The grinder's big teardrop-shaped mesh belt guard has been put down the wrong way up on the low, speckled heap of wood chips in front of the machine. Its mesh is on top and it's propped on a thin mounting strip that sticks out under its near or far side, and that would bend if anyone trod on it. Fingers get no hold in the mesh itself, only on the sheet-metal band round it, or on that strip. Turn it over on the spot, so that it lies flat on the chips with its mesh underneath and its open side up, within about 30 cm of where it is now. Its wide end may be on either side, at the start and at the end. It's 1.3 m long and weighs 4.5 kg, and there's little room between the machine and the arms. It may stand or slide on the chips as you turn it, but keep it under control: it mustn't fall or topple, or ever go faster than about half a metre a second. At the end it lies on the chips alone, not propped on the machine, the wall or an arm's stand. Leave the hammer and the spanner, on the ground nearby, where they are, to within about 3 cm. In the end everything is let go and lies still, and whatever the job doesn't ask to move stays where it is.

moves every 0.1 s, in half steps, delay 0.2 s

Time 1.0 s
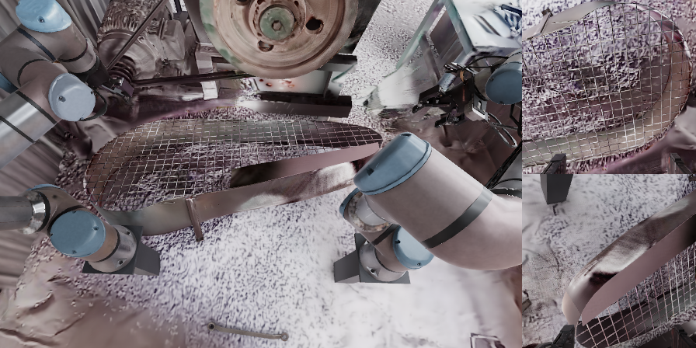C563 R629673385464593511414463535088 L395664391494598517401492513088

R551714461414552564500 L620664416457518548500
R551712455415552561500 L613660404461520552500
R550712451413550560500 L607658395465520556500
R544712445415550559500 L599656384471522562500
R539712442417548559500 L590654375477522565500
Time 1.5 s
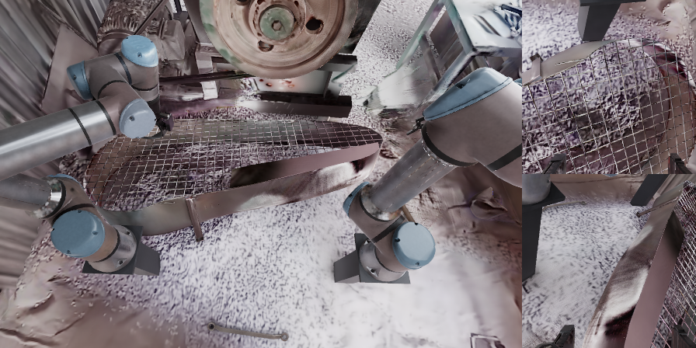C563 R637705381434574488443462573088 L414689380473596495407475526088

R526702441422544557500 L578644373484524566500
R515694441426542556500 L566636371489524566500
R501670446436536549500 L551618383495522561500
R492646452444530543500 L538602396499522554500
R489610463459522532500 L525576420501516541500
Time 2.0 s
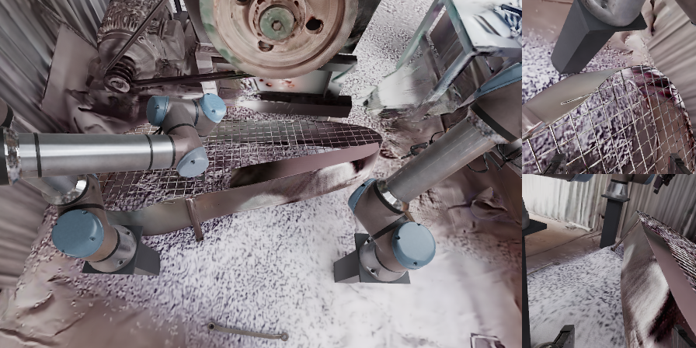C563 R642736372412544482473485595088 L428711362442581490423450541088

R488582473469516525500 L516556439503514531500
R492552483480510517500 L509536460503508520500
R493530490489506511500 L504520476501504513500
R497516494494504506500 L502510487500502506500
R499508499 L500506494
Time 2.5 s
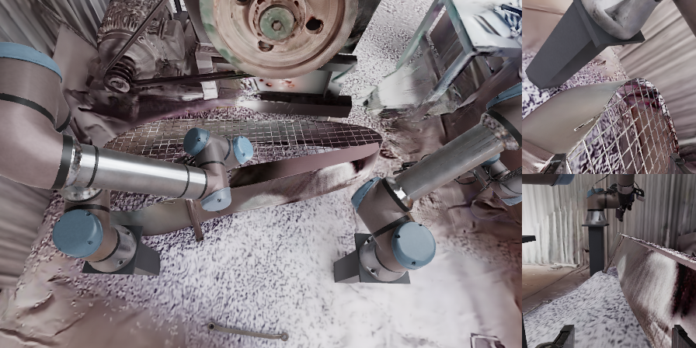C563 R641752367404525485485503599088 L432722350426567495439436546088

R500504500 L500502497
hold
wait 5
R494504497497500503494 L499504493501502504494
R489508497494502506494 L496508484501502507494
R475522494484506513493 L493520462501506518493
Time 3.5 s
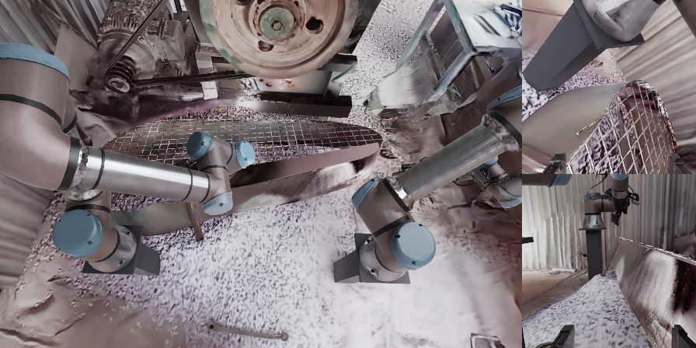C563 R641754367404523486486504599088 L432723349425566496440435547088

R463534491476510518490 L489532440504508527490
R466558494460520525500 L485548411508512540500
R472578497447526529500 L483562385514516551500
R493598501440534528500 L483576368523522555500
R513610507433538526500 L483586360532526558500
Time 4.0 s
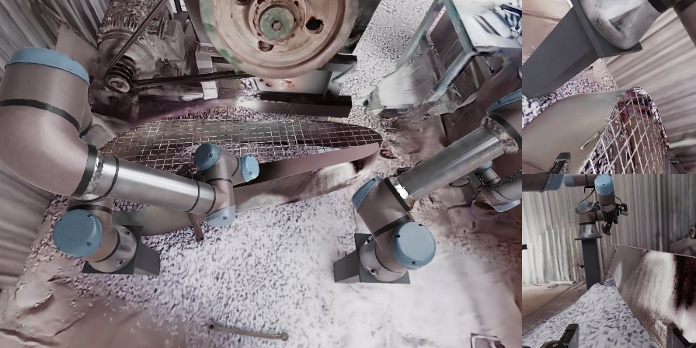C563 R637758366402515488490513599079 L431727342418558499449428548080

R521620510432540528500 L484596358543530556500
R524626513429542530500 L483604360552534550500
R497620511430542540500 L477616368559538543500
R467612510432540550500 L473624375563540536500
R431586506441534557500 L459634389568544529500
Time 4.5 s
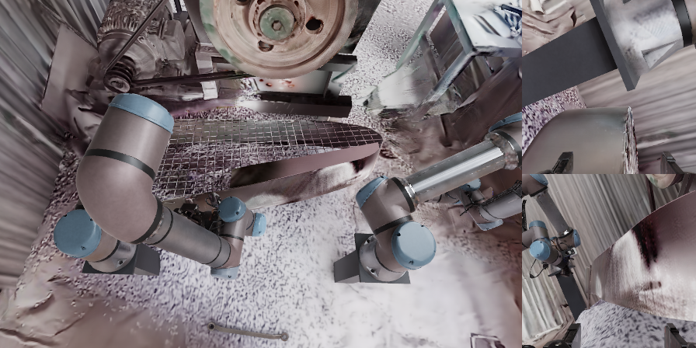C563 R638774367400499506505545589077 L429740322407530519479410539078

R402564503448530562500 L447640403570546523500
R384538502458524563500 L430642426575550519500
R373518502465520562500 L416642445576554515500
R374500500471516559495 L407628474576554512495
R378488499475514555495 L402614498573554509495
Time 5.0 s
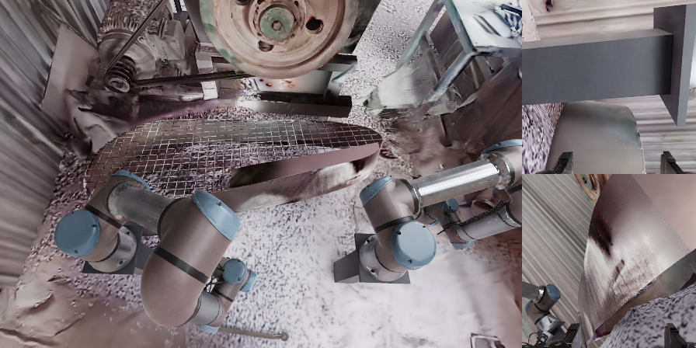C563 R628787368407476527502570571077 L423760305411504546500400507078

R393480499480510548493 L409592519568550506493
R402478498483508542490 L416572535561546505490
R419478498487506535500 L430552540552538502495
R431478498490506530500 L440538542544534502500
R449482499491504523500 L457526536534526500500
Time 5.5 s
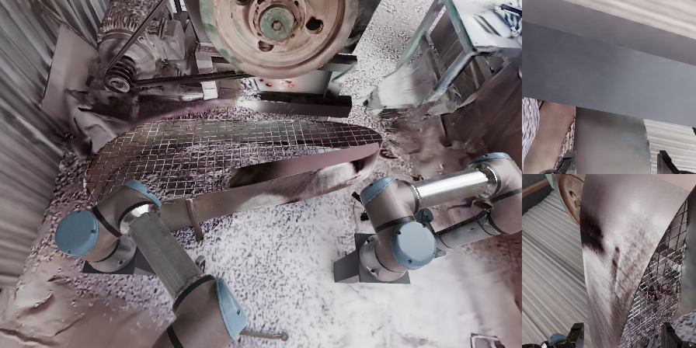C563 R611786368418456537486577562071 L409777304427479565502405470072

R462486498494504517500 L469518528525518500500
R476490498496502510500 L481510518517512500500
R486494500497500506500 L489506511508506500500
R492496500 L494504506
R494496500
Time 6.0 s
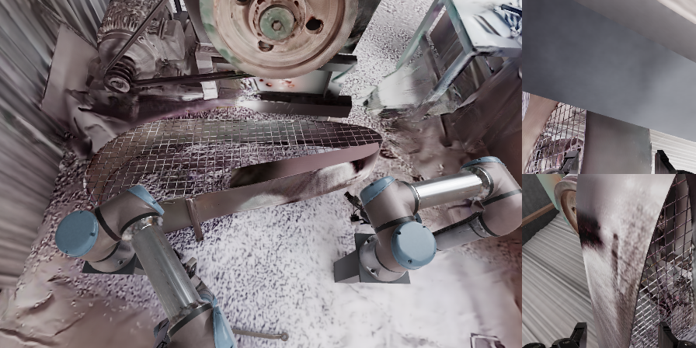C563 R604784368425449541479578559067 L402781309435467569498411454069

R497496500
hold
hold
hold
hold
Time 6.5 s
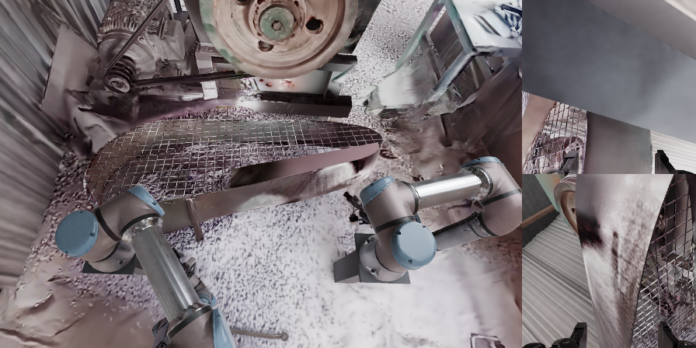C563 R603783368425448541478578559067 L402781310436466569497412453069

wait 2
R496496504 L496496504
R490492507503502500500 L491494511
R474484514 L480490525
R463478522 L470486538
R452474528 L461488549
R446472533 L454490559
R446472533500500500493 L454492559500502500494
R446474533500500500493 L456494558499502501494
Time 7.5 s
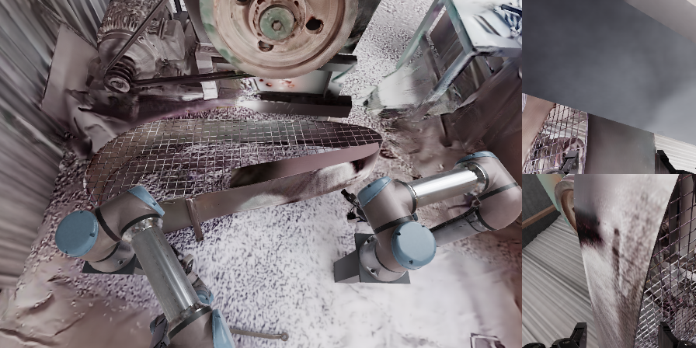C563 R599781370425447541478577559067 L399780314436466569497412454069

R454478528500500500487 L461496549499502501489
R462482524500500500487 L468496542499500501489
R472486517500500500486 L477498531500500500487
R480490511500500500487 L484498521500500500489
R489494506500500500484 L490498513500500500485
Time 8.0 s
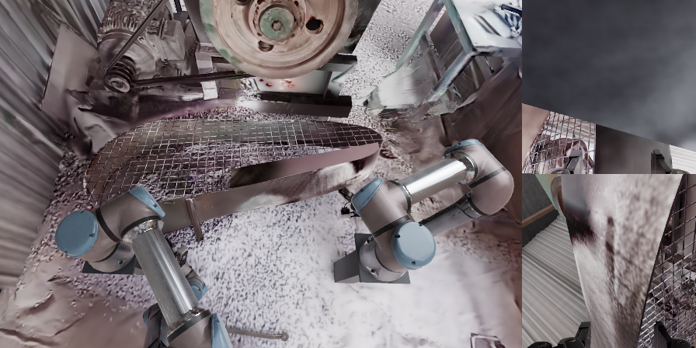C563 R592777375425447541478577560058 L393779322437466570497411454061

R494498503500500500485 L494498508500500500487
R497500503500500500492 L496498504501500501491
R499500501500500500492 L497498503501500501493
hold
hold
